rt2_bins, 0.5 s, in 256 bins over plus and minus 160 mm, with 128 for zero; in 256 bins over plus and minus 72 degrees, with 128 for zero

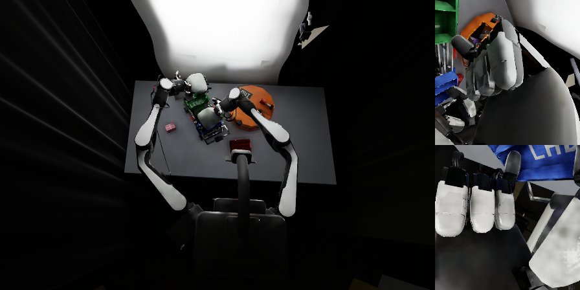R 435 111 129, -9 -5 -99, 53 -85 -1, 62, tips 29 119 76, 32 32 83, 25 75 10, 40 75 -2, 55 74 -17. L 579 186 159, -33 -23 -91, 53 -85 2, 34, tips 34 -103 70, 35 -43 73, 16 -73 11, 30 -72 -4, 44 -72 -18. Camera -34 59 1192, 31 0 -95, 5 -100 2

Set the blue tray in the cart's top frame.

0 127 127 118 128 128 128 45 128 128 128 128 128 128 128 128 128 128 128 128 128 128 128 128 128 128 128 128 128 169 128 128 128 128 128 128 128 128 128 128 128 128 128 128 128
